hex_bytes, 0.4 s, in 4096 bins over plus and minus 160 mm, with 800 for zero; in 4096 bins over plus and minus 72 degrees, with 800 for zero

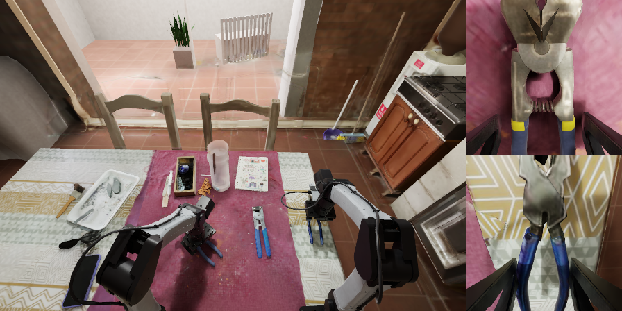R 322 788 379, 0 100 6, 100 0 -7, 51. L -143 841 298, -1 100 -2, 67 2 74, 75. Camera 855, -1 73 68, 100 1 0

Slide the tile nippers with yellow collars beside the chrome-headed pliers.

7C06787AF8047FB7D4E888008068007FB8017FFD90
